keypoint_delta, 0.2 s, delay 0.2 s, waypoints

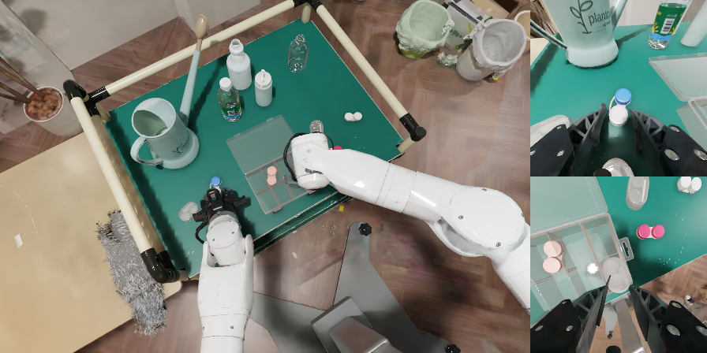R 127 876 247, 15 98 10, 98 -16 12, 38. L -153 922 220, -24 71 67, 94 -1 34, 38. Camera 940, -1 96 28, 100 1 0

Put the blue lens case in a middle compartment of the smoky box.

R499502498483504498519498503 L498502500464500487536500513
